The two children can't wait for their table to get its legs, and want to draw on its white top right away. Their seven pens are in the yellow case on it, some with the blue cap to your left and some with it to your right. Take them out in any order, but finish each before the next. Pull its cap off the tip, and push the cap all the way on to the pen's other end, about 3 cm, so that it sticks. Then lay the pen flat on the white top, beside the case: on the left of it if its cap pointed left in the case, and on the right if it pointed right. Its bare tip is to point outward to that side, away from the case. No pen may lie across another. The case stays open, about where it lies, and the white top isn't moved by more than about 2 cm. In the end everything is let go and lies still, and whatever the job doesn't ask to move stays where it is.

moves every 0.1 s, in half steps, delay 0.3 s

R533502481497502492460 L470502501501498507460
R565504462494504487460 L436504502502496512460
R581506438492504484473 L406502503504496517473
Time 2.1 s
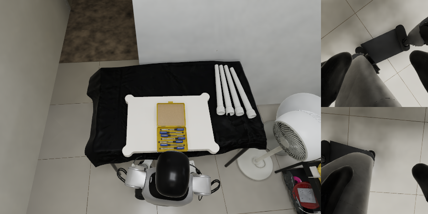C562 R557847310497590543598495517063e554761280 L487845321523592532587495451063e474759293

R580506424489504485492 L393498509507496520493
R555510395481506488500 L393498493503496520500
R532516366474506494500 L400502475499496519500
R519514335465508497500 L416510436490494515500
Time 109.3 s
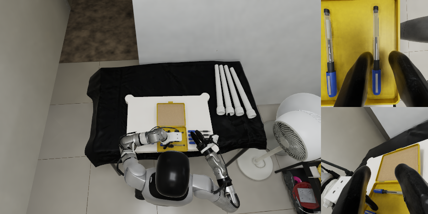C562 R547741342451502587572558539028e582742258 L523772335543590502502501400017e465733323

L503498503
L504498501
L506498500
L504498501
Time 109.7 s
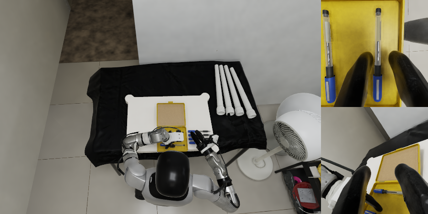C562 R547741342451502587572558539028e582742258 L524773336542591502503501400017e467733323

hold
hold
hold
hold
L503512499500504500495
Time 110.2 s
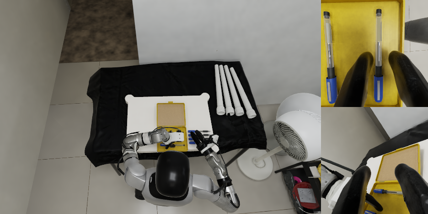C562 R547741342451502587572557539028e582742258 L524773336542591503503502400017e468733323

L504524500500506500495
L504532500
L501536498
L499530497
L501522498
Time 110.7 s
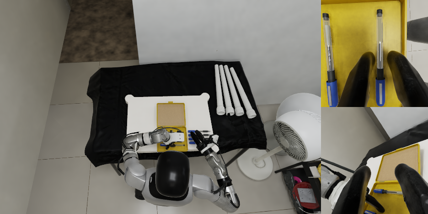C562 R547741342451502587572557539028e582742258 L525775337542591503500503400013e467734323

L501512498
L501508496
L500504496
L500504496
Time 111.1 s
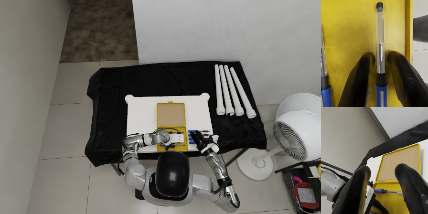C562 R547741342451502587572557539028e582742258 L525779337542591502500503400013e467735322

L500504496500500500487
L500502496500500500487
L500482500499498497493
L499464504500496496493
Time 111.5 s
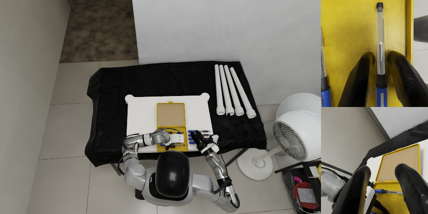C562 R547741342451502587572557539028e582742258 L525780337542591503500503400007e467735322

L502434512500492489493
L503414519500488483493
R490504503497500503500 L505396536502478468493
R481508505495500507500 L505388552505468455493e471486497
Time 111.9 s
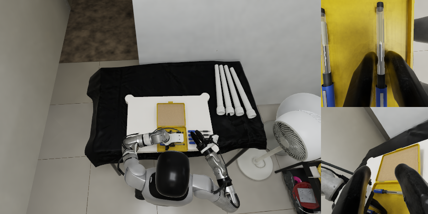C562 R547741342451502587572557539028e582742258 L525775338544590505503504400007e466734322

R460516508492500514500 L505392569508458443493e468506487
R446524511488498519500 L506396576507454434493
R425532515484498524500 L511410575508458438493
R410538515480498529500 L506420576509460445493
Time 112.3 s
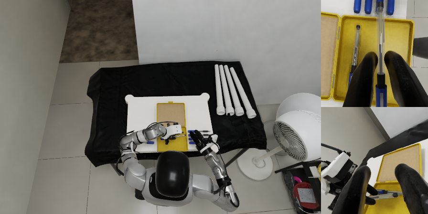C562 R544742343451502587570560538028e580745260 L524758346560578517521504402007e464733322

R410542513480498529500 L503440562508470458493
R419540513481498525500 L499456549506476468493
R434532508486498518500 L500472528505488483493
R443526507488496514500 L499484513501494492493
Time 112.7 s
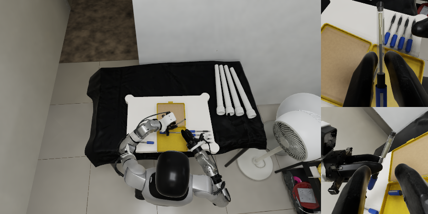C562 R531746346451501587559574532028e573752265 L526746358576554535544497410007e462738319

R462516502493496508500 L498494506
R477508499497496503500 L499496502
R486504497
R488500497 L501496498e493494501
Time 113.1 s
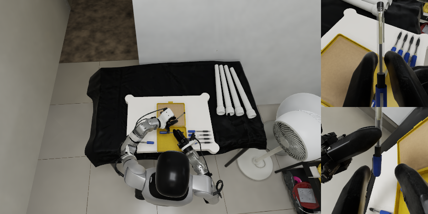C562 R523751348451502587551581527028e566757267 L525743362578548541549495413007e463739318

R488500497 L503496499e493494501
R488500497 L503496497
R490500498 L505498498
R494500500
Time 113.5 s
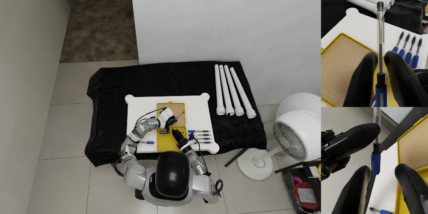C562 R522751348450503587551581527028e566758268 L525743362577548541550495413007e463739318

hold
hold
hold
hold
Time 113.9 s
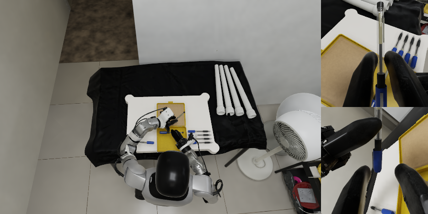C562 R521751347450503586551582527028e565758268 L525742362578548541549494413007e462738318

R492496510
R485492520499500502500
R482494529
R481498531
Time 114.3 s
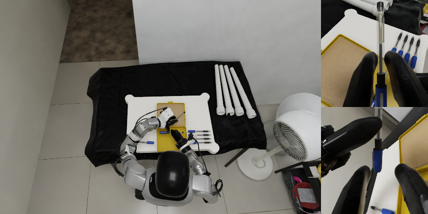C562 R520750349449503586551581528028e565758270 L525742362578548541549494413007e462738319

R481502531
R482504529
R487506521
R492506514
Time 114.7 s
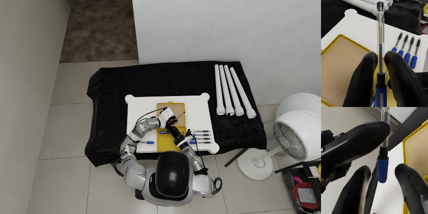C562 R517749354449502586550582528028e563759275 L525742362578548541549494413007e462738319

R497504507500502500472
R498500506499502502472
R499498502499502502485
R501498503500500500485
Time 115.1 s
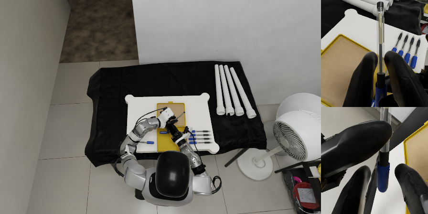C562 R515750356449503586551582527016e561759278 L525743362578548541549494413007e462738319

R496502499500500500485
R491506496
R481516488
R469526481
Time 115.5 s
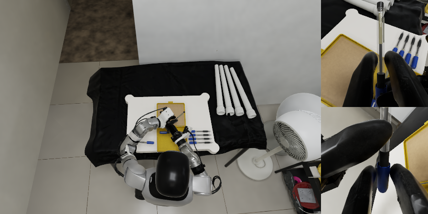C562 R515750357450503586550582526016e560760278 L525742362577548542550495413007e462738319

R460532477
R458532476
R476518473510500487490
R493512469517500474490
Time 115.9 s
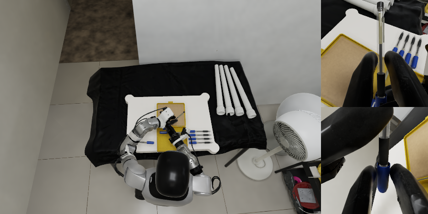C562 R510754354450504587551582526015e557761275 L525743362577548541550495413007e462738319

R524490467537498440490
R546474467554498414490
R564450487565496392490
R570434509569496388490
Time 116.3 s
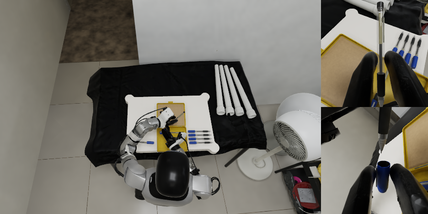C562 R510757350451504587563571532015e560759273 L525743362577548541550495413007e462738319

R583426534571500382490
R589422547572500385490
R592422554573502383490
R592422556572502385490
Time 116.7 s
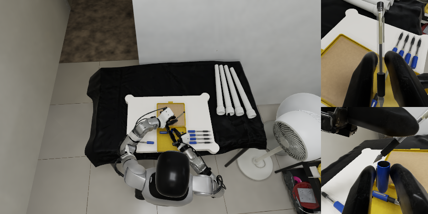C562 R523748351450504587587499550015e575750276 L525743362577548541550495413007e462738319

R584430560573504383490
R572436557573500383490
R553450556574502381490
R537468554573502378490
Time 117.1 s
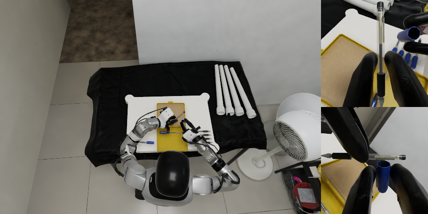C562 R538735360450502586556425535015e586736283 L525743362577548541550495413007e462738319

R514484546568502385490
R506496539563504392490
R498502525551504417490
R495504517540504438490
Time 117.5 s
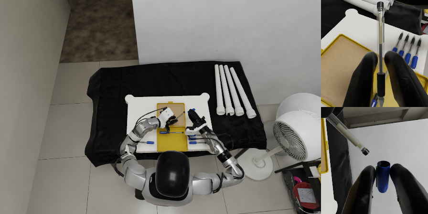C562 R542727368448500585491401495015e588728288 L525743362577548541550495413007e462738319

R494500509524504467490
R497496503515506484490
R503488503508506497490
R506484502506504500490
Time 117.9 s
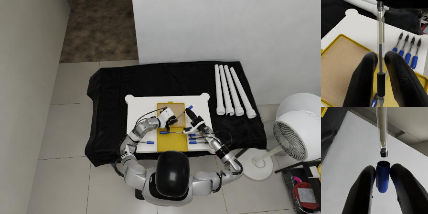C562 R538730370447502585452417473016e587728292 L525743362577548541550495413007e462738319

R510484506
R510484506
R510484506
R510484506
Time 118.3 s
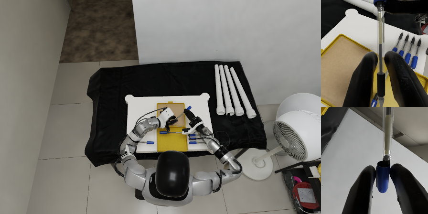C562 R537730370448502585451417472015e587728292 L525743362577548541550495413007e462738319

R510486506
R509488506
R506492502
R504496501
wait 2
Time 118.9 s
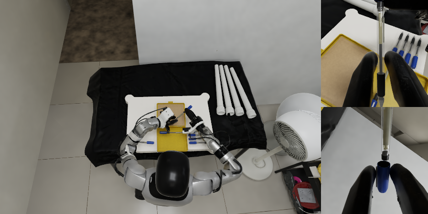C562 R538729370449500586451418471015e587728292 L525743362577548541550495413007e462738319

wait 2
R497502497
R495504496503502499490
R493506495
R491508494
R488512493
R486514492
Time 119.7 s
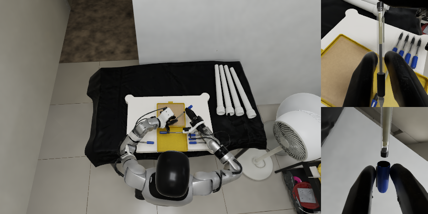C562 R539728370451498587450419470015e587728292 L525743362577548541550495413007e462738319

R486514492
R486514492
R488512493
R489510496
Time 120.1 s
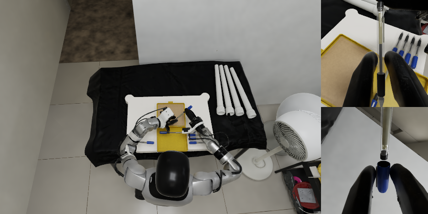C562 R538729370451498587450419470015e586729292 L525743362577548541550495413007e462738319

R491508496
R493510497
R493508495
R493508497
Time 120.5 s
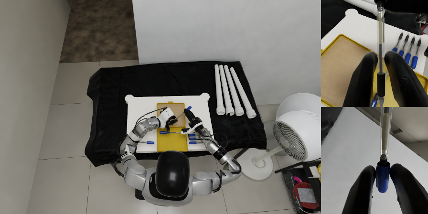C562 R537730369451498587450419470015e586730292 L525743362577548541550495413007e462738319

R494506498
R498504499
hold
hold
R493508495
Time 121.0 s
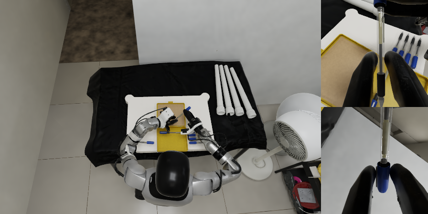C562 R536730369450499587450418470015e586730292 L525743362577548541550495413007e462738319

R487512490
R479516487
R476520486
R470522484
R469524481
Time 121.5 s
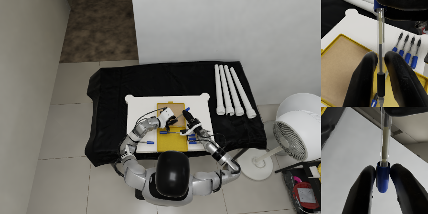C562 R535732368451499587450418471015e585732292 L525743362577549541550495413007e462738319

R476518486
R479516487
R490508494
R495502496
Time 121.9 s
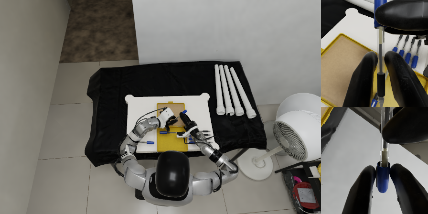C562 R531735366451499587450418471015e584734292 L525743362577549541550495413007e462738319

R495504496
R495504496
R495502496
R495502496
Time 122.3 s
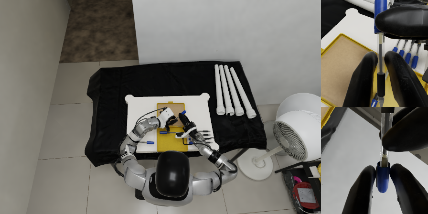C562 R531735366451498587450419470016e584735292 L525743362577549541550495413007e462738319

R495502496
R496502499
R496502499
R496502499
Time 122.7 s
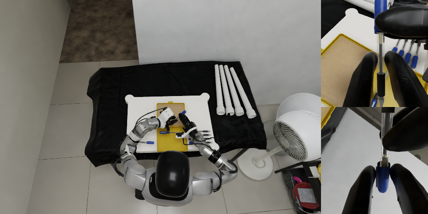C562 R531735366451498587450419471016e584735292 L525743362577549541550495413007e462738319

R496502499
R496502499
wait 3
R500500500498500499514
R502498501498500499514
R512496487500500500511
R533488481504508501500 L496506499
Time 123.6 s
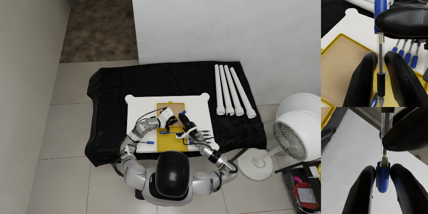C562 R530735366451499587450419471017e584735291 L525743362577549541550495413007e462738318

R538484476498508516500 L481512494498502510493
R530480480490506530500 L466514493497506518493
R528480485479508546500 L443520486495512533493
R529482486473508556500 L428528480493518545493
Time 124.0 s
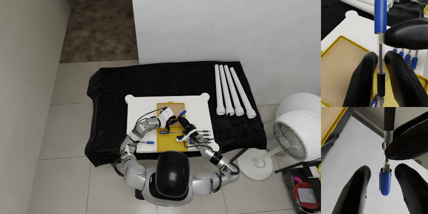C562 R531737361448502585451417472028e586734288 L525742362577548541549495413007e461737319

R529486486463508569500 L406540471490526552493
R531488487458508578500 L387550470490530556493
R529490486454508583500 L382560472494532552493
R531492487451508584500 L391562471495534543493
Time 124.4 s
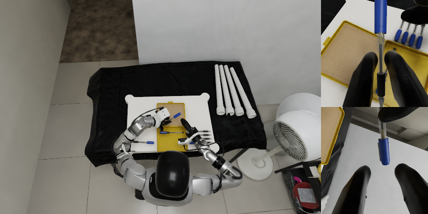C562 R534736356448501585486401492028e588734282 L510746359565569531538505408007e451727317

R531494487451506584500 L401570473501532530493
R529496486451506584500 L401576479504528523493
R528498485449506583500 L414586483508526512493
R528500485449504583500 L422590490513522505493
